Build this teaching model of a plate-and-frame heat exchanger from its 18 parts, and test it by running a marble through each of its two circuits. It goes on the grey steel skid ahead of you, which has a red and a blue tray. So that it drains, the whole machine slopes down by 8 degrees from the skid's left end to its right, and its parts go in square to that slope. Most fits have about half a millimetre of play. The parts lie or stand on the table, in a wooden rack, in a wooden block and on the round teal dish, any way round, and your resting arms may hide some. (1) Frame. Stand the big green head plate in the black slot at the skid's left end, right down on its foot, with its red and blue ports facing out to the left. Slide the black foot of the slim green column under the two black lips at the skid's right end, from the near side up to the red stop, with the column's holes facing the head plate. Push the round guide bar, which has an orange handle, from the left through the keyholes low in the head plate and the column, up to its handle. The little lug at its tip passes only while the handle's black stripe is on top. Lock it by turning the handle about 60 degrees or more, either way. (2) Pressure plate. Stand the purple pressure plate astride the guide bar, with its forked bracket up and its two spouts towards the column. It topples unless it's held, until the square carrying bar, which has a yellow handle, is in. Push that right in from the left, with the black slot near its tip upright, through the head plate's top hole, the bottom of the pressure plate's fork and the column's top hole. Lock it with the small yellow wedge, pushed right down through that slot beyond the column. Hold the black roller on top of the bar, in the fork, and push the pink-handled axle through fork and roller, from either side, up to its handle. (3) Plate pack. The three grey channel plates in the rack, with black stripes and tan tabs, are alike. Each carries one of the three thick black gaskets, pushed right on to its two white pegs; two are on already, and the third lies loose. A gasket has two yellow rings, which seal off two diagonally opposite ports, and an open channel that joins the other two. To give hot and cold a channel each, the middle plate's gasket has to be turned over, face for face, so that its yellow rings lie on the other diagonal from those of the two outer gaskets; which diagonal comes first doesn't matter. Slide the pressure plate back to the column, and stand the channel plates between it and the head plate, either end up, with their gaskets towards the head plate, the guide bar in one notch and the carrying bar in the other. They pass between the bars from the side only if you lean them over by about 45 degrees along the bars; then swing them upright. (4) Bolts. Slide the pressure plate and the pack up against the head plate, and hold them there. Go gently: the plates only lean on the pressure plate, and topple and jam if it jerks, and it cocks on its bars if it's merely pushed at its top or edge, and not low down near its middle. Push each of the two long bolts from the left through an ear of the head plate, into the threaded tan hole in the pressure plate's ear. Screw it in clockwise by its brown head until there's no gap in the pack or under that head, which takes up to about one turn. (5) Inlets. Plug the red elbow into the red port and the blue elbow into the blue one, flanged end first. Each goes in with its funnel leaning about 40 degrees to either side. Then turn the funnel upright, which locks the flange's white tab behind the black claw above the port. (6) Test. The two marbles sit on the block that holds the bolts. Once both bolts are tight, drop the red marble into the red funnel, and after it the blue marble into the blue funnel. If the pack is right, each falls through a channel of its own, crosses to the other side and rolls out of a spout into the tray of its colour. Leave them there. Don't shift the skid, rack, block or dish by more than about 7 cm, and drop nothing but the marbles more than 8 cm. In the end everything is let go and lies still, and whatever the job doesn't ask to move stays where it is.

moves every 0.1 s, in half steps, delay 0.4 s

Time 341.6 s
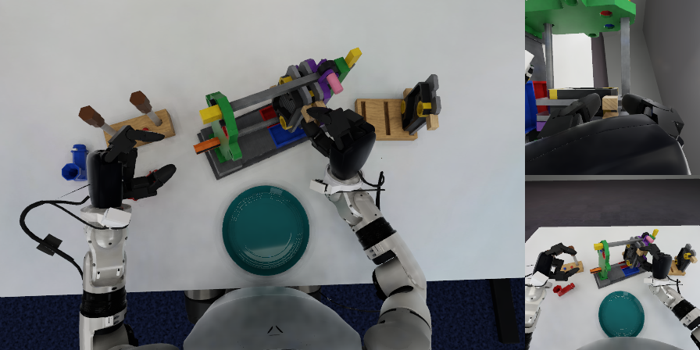C578 R521632303432504573511402515027e559642236 L461627284583530547481436574044e441639209

R500502500498500500505
R500502500498500500505
R500500500500500500505
R500500500500500500505
R500500500500500500505
R504500494500500500505
R511500489500500500505
R521498477502500500505
R532496470502500500505
R548488470504504498505
R557482473506506496505
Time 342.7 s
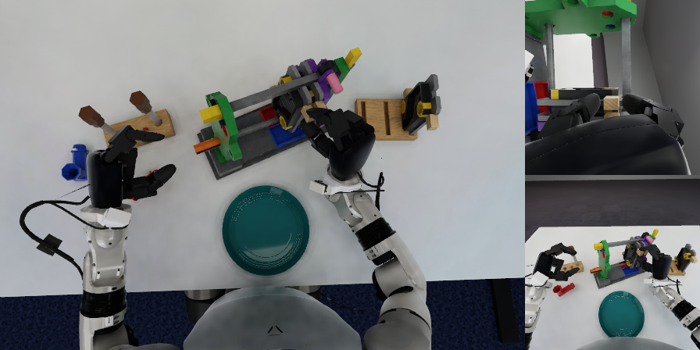C578 R521633302432504573510402515027e560642235 L461627284583530547481436574044e441639209

R571478481504514492505
R579476490504518490505
R566478495502516492505
R568486497500518492505
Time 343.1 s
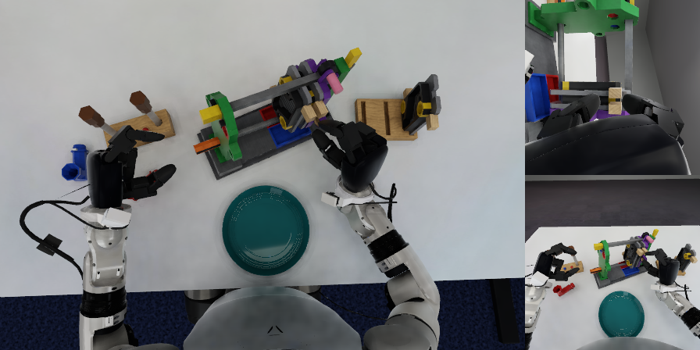C578 R529633297433506574507401515027e566641229 L461627284583530547481436574044e441639209

R578494496498520490505
R576496496498520490505
R576502496498518490506
R582510496496520490506
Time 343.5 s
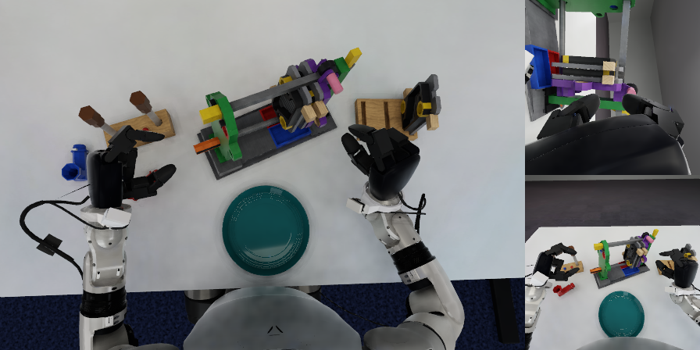C578 R539631295440509579502401513027e572638225 L461627284583530547481436574044e441639209

R580512498496520490505
R580514500496522490505
R582518504496522490505
R580520504494522490505
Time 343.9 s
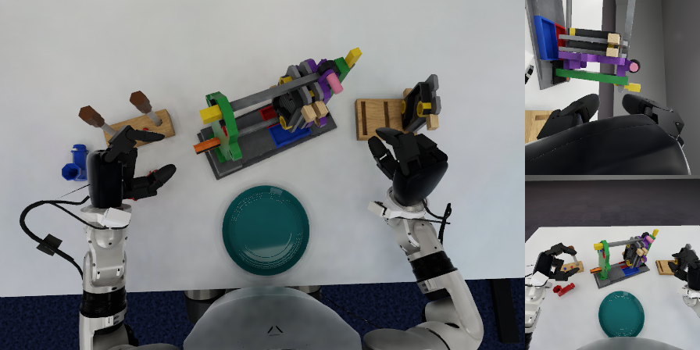C578 R553632294450516585495401516028e576634221 L461627284583530547481436574044e441639209

R572518506496520492505
R562510507498518492505
R554508507498516494505
R544506504498514494505e496508502
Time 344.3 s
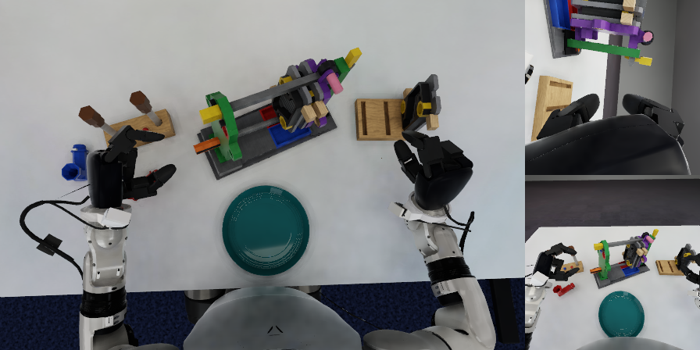C578 R564635294460521589491402519028e578632219 L461627284583530547481436574044e441639209

R538504504500512494505e494508502
R530502501500508494505
R528504501498508496505
R526502501500508498505
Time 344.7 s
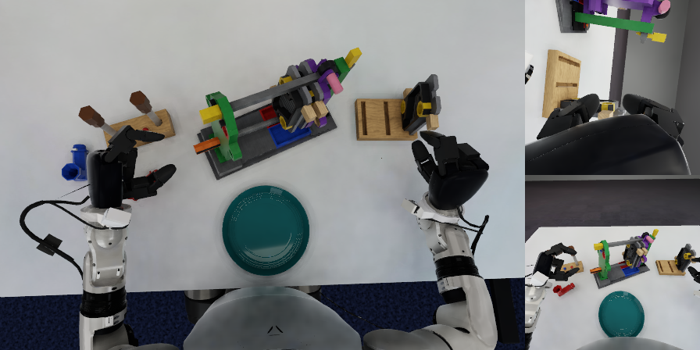C578 R572638295469525592489403522029e578632220 L461627284583530547481436574045e441639209

R526500503500508498505
R526502503500508496505
R520502501500506496505
R514500501500504498505
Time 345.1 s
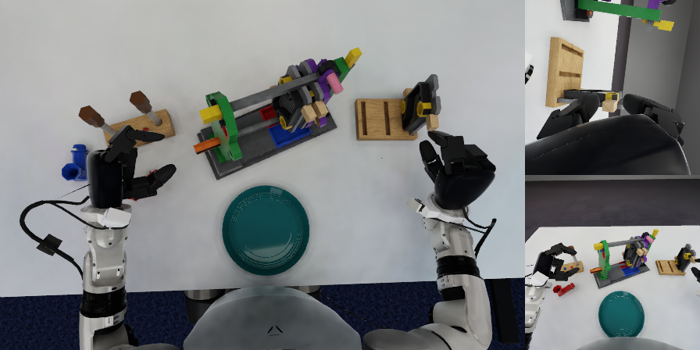C578 R576639295473526593488404524029e578633221 L461627284583530547481436574045e441639209

R510498498500502500505
R508498500500502500505
R508498498500502500505
R510500498500504498505
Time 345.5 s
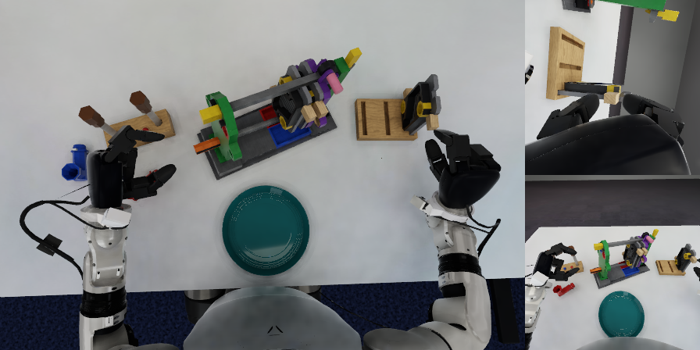C578 R579640296476526593488404524029e577633222 L461627284583530547481436574045e441639209

R508498498500502500505
R508498498500502500505
R504498500500502500505
R502498500500502500505
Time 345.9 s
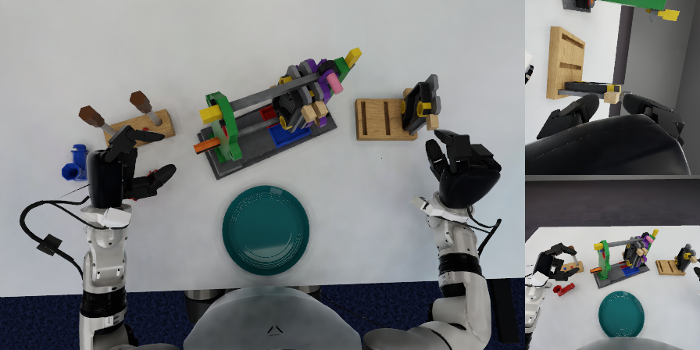C578 R579640296476526593488404524029e577633222 L461627284583530547481436574045e441639209

R502500500500500500505
R500500500500500500505
R500500500500500500505
hold
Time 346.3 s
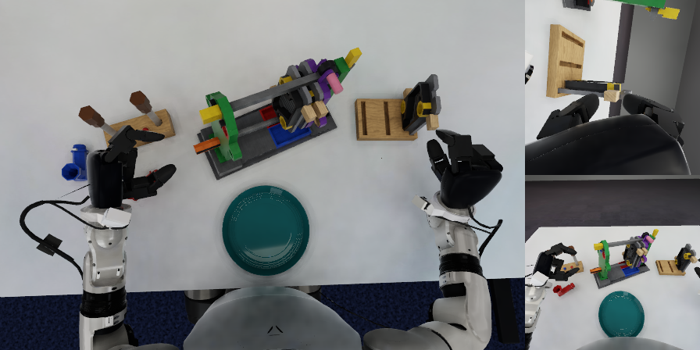C578 R580640296476526594488404524029e577633222 L461627284583530547481436574045e441639209

hold
R498500506
R498502510
R497506518
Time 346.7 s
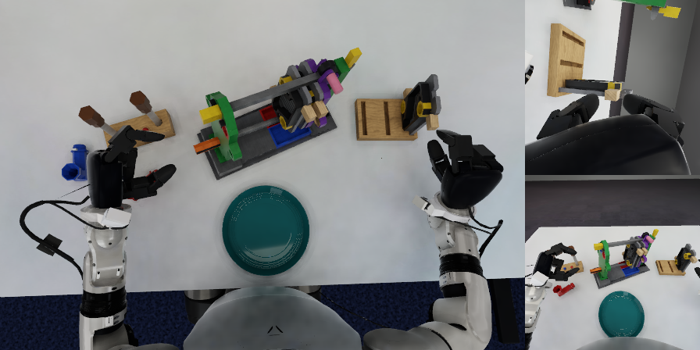C578 R580640296477527594488404524029e577633222 L461627284583530547481436574045e441639209

R493514520
R491514518
R491514516
R491512516
R491510516
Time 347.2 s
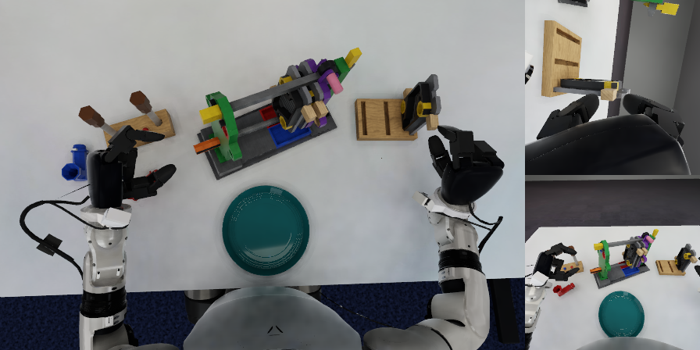C578 R580639298477525594488403523029e577633224 L461627284583530547481436574045e441639209

R494510510
R492510508498498498496
R492508510
R492506508500498500484
